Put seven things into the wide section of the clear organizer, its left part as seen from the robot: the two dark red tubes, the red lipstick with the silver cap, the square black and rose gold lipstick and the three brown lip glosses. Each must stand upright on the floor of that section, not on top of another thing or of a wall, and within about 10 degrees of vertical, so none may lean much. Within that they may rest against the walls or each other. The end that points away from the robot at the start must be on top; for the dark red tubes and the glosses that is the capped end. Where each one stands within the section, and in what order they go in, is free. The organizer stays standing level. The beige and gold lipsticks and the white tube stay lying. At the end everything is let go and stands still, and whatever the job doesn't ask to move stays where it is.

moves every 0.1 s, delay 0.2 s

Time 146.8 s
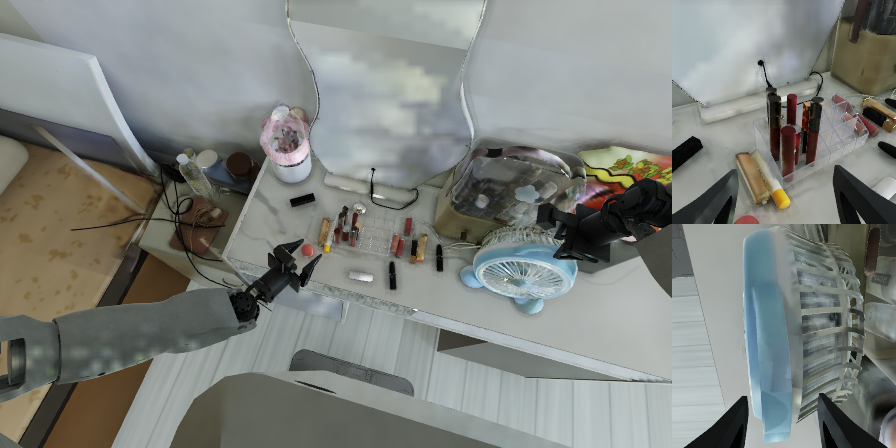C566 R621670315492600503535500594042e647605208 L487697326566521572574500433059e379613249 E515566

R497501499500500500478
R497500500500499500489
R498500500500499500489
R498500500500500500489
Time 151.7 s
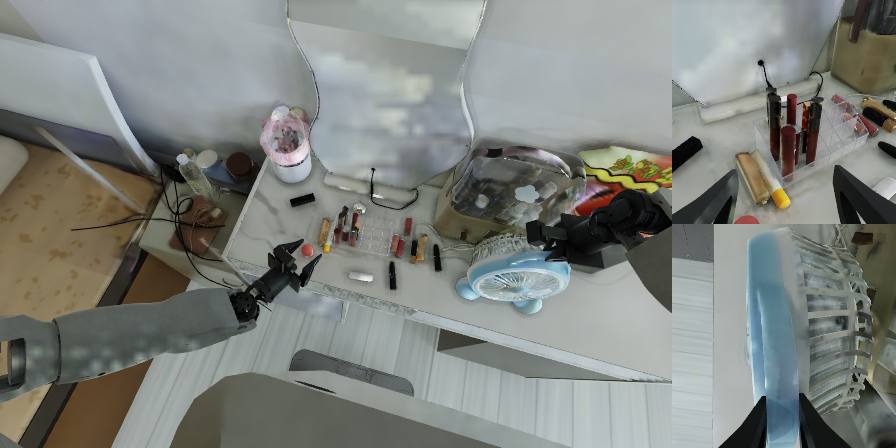C566 R616671311491600501514500599019e648604207 L487697326566521572574500433059e379613249 E515566

R499498501
R499499501
R499500501
R499501501
R500502501
R500502501
R500503501500501500490
R499504501
R499504501
R499504500500500500507
R499504500
R499504500
R498504500
R498504500
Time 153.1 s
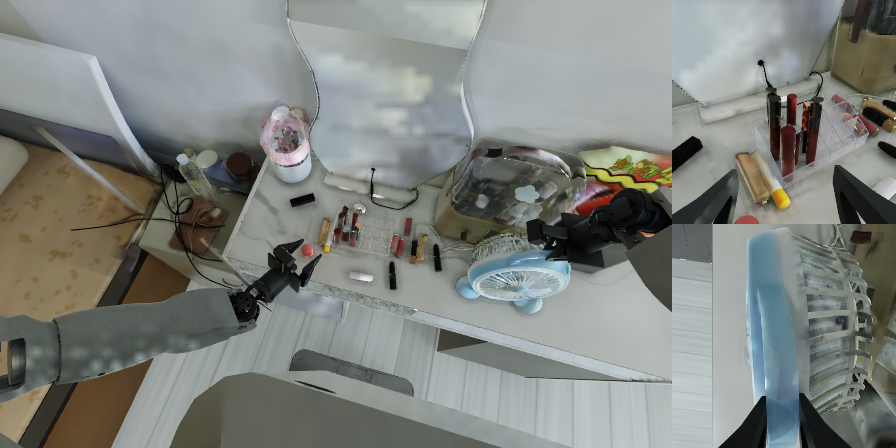C566 R616671312491600501514501599019e648604207 L487697326566521572574500433059e379613249 E515566

R499503499500500500525
R500503499500500500525
R499501497499500500517
R498500497
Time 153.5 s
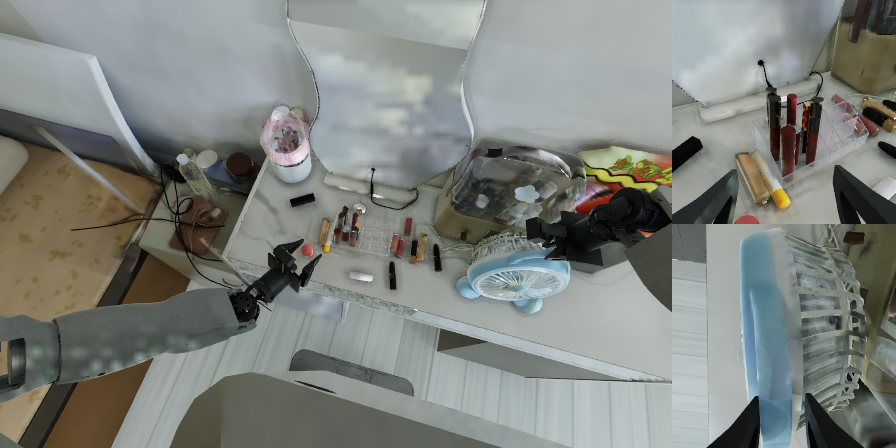C566 R616672313491600502515499599034e648605207 L487697326566521572574500433059e379613249 E515566

R498499498
hold
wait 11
R500490500500500500517
R500481500499500500517
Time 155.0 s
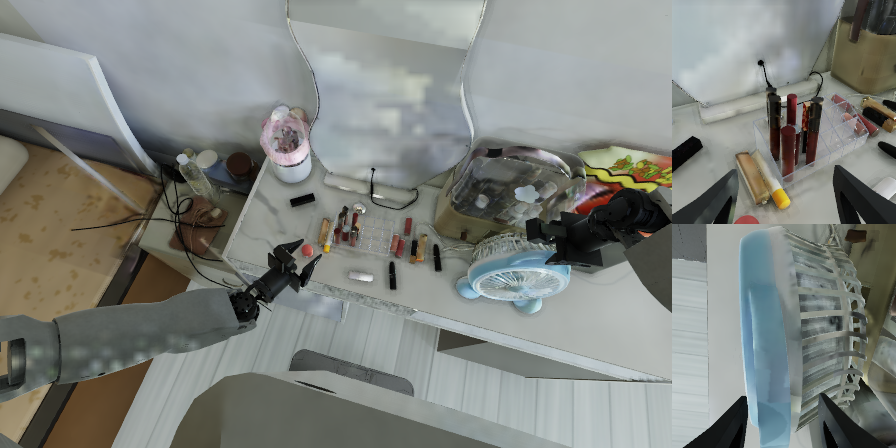C566 R616672313491600502515499599043e648604208 L487697326566521572574500433059e379613249 E515566

R501475501500500500510
R504472503
R504471499501502500500
R501472494501503501500
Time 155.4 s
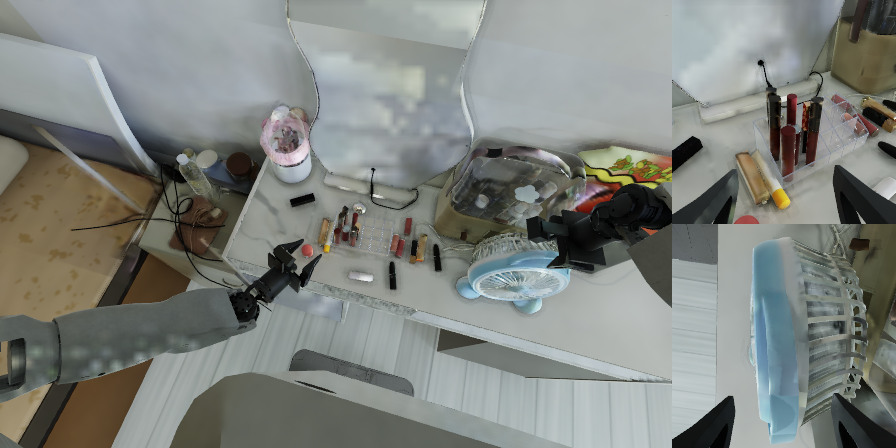C566 R614669312491600500514501599059e648604208 L487697326566521572574500433059e379613249 E515566

R496479485501504503500e513480485
R494486480501505505500e512480480
R497492479501505504500
R499498486500503502500
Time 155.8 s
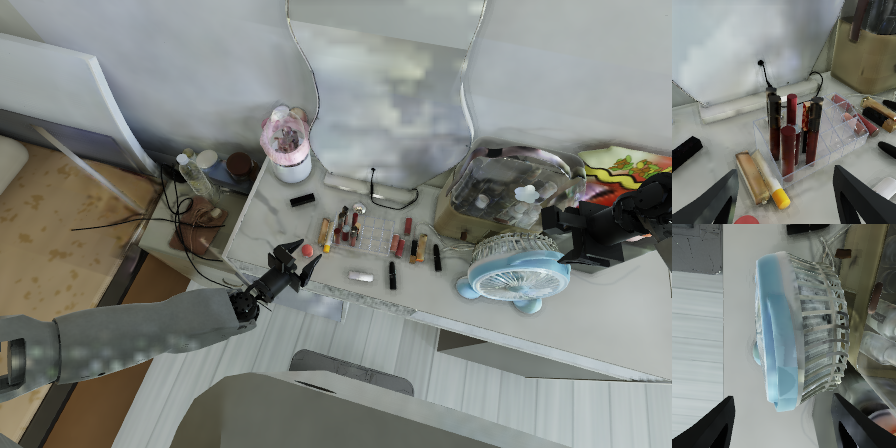C566 R613657310487599503518499598059e652598205 L487697326566521572574500433059e379613249 E515566

R499498489500503501500
R497496490501503502500
R497494490501503502500
R501496491500502501500
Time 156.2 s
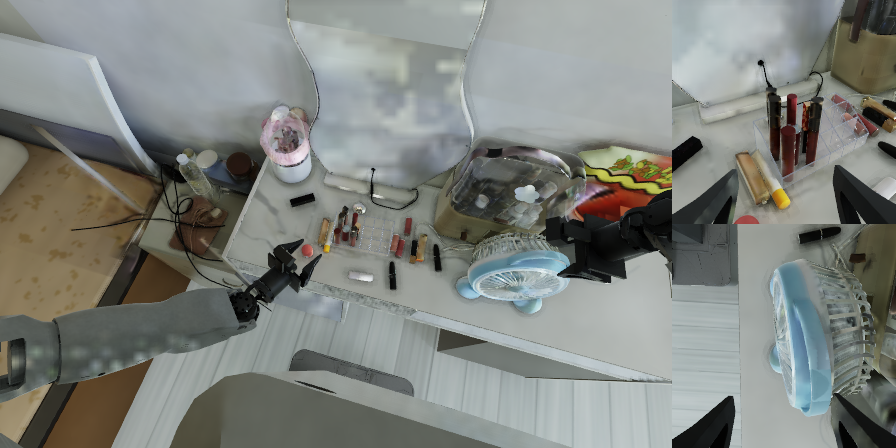C566 R611656304483598504523500597059e654595199 L487697326566521572574500433059e379613249 E515566

R499498492500502502500
R499497493501502502500
R499496493501502501500
R500497493501502501500
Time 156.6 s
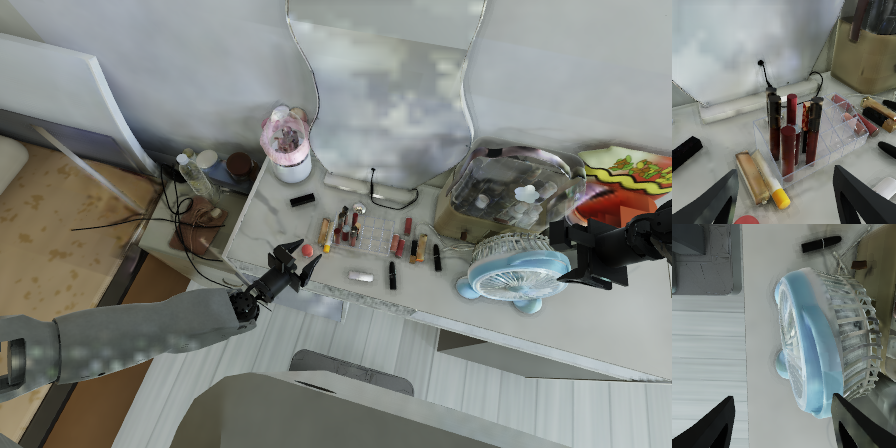C566 R609655301480598505526500597059e655593196 L487697326566521572574500433059e379613249 E515566

R501497496
R502498498
R502498500
R502497501
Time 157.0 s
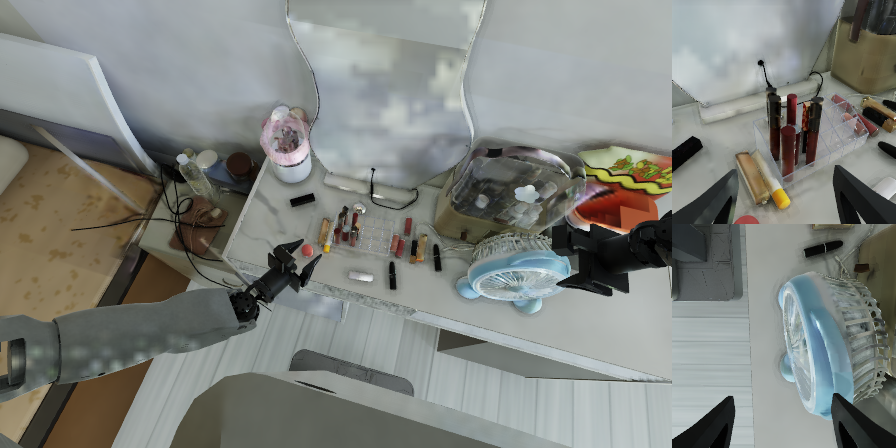C566 R609655299478597506528500596059e655592193 L487697326566521572574500433059e379613249 E515566

R502497501
R502497501
R502498501
R501498500
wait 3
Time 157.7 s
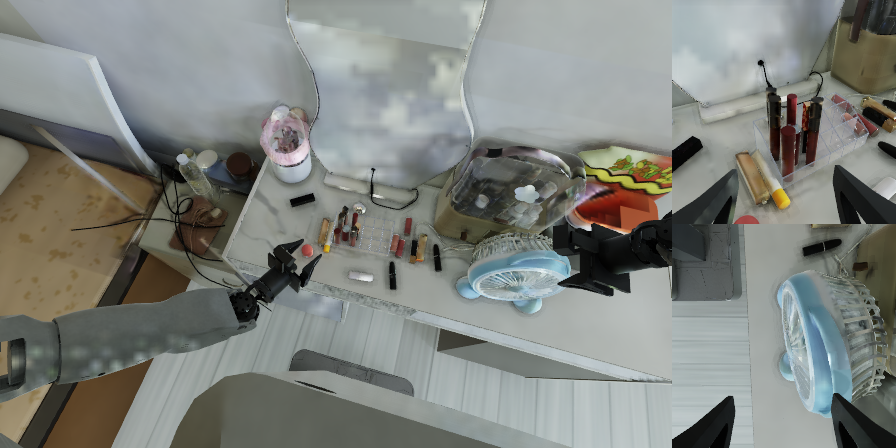C566 R609655299478597507528499596059e655591193 L487697326566521572574500433059e379613249 E515566

hold
hold
hold
hold
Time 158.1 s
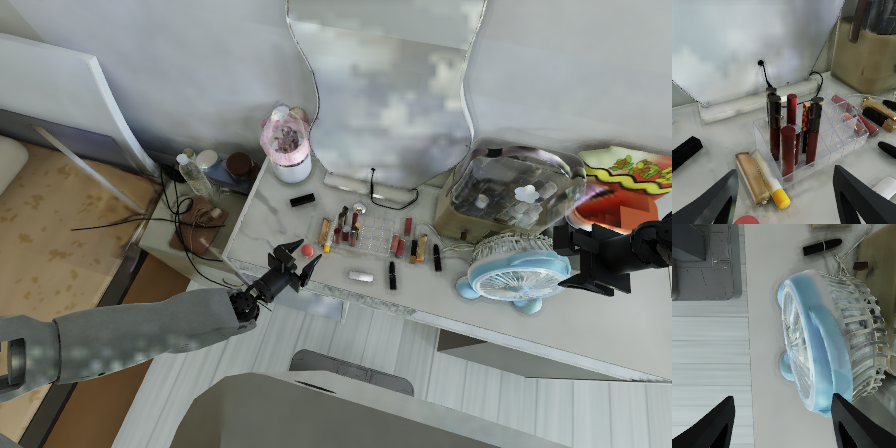C566 R609655299478597507528499596059e655591193 L487697326566521572574500433059e379613249 E515566

hold
hold
hold
hold
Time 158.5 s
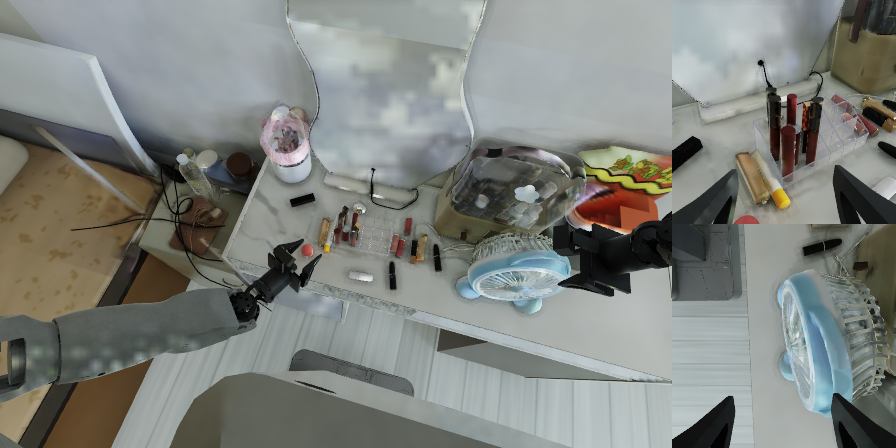C566 R609655299478597507528499596059e655591193 L487697326566521572574500433059e379613249 E515566

hold
hold
hold
hold
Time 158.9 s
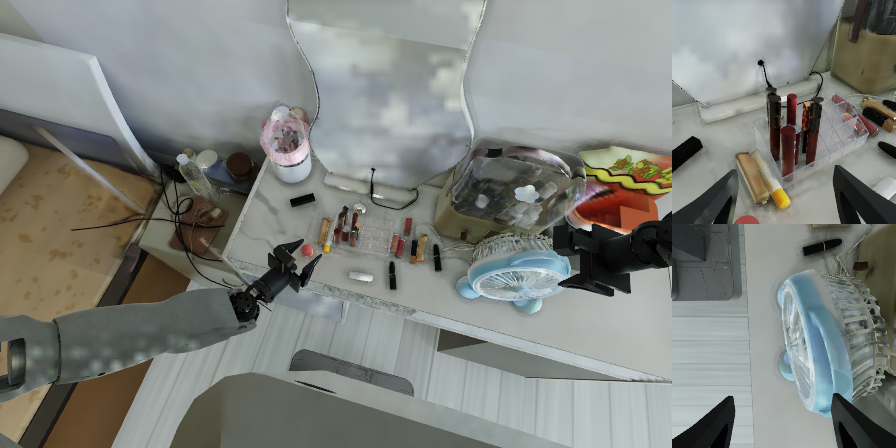C566 R609655299478597507528499596059e655591193 L487697326566521572574500433059e379613249 E515566

done
